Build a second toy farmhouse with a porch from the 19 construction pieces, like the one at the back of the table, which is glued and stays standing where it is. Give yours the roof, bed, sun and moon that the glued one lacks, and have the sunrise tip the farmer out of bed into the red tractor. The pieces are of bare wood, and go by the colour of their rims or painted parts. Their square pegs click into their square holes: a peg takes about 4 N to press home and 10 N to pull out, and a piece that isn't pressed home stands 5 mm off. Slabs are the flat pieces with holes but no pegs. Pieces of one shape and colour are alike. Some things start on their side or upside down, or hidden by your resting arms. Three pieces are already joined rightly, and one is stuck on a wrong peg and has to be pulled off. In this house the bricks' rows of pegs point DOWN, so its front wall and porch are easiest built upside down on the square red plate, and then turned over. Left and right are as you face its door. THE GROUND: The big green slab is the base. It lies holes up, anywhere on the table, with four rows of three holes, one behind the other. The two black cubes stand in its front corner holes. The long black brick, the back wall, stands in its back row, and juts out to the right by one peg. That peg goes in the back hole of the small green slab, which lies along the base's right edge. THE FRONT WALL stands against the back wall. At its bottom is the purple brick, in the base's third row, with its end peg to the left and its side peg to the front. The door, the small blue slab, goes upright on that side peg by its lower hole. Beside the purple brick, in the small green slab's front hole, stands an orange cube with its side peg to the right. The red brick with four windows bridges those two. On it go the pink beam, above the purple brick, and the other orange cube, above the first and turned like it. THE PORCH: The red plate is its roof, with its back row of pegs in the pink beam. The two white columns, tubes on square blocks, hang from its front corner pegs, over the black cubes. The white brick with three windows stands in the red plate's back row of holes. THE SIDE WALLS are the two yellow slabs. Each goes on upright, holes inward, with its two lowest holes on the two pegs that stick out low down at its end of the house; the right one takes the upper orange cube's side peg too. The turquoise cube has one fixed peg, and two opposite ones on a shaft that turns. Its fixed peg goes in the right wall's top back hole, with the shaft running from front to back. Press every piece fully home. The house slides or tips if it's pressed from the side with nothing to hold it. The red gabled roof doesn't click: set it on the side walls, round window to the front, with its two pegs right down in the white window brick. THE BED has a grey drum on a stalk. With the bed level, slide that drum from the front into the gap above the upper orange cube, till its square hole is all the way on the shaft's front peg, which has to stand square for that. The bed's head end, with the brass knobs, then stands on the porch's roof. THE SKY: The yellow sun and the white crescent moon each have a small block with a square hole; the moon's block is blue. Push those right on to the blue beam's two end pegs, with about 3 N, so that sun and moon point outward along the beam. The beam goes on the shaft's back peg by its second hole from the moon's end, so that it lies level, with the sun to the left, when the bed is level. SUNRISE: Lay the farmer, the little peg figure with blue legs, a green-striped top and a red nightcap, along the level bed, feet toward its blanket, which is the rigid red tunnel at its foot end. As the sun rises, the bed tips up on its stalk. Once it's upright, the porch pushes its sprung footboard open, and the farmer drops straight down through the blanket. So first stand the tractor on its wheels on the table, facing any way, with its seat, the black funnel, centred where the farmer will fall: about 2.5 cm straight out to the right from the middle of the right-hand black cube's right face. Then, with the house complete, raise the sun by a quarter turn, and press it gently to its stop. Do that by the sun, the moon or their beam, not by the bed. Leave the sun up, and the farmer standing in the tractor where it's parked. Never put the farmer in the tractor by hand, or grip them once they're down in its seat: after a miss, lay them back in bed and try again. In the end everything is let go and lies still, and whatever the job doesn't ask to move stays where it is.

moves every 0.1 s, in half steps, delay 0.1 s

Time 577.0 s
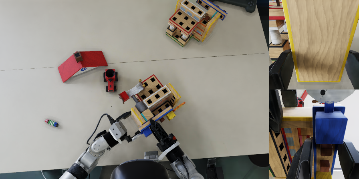C572 R515706290443502582498400502031e556707210 L508722297582501557557501418063e445709234

hold
hold
hold
hold
hold
hold
